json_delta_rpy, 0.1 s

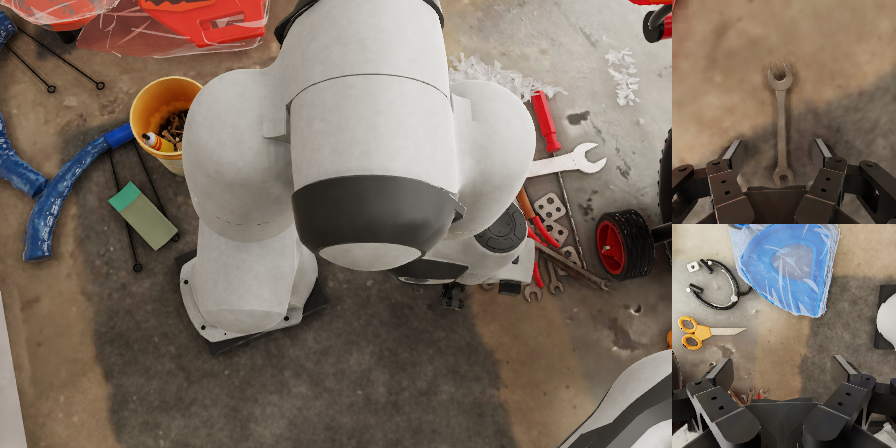R 326 -211 320, -1 -2 -100, -100 0 1, 85. L 264 92 17, 0 0 -100, -55 -84 0, 62. Camera 16 -5 1072, 10 23 -97, 92 -40 0

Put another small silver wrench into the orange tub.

{"left": {"position": {"x": 0.8, "y": 0.0, "z": -1.5}, "rotation": {"roll": -0.1, "pitch": -0.2, "yaw": 0.0}, "grip": 0.68}}
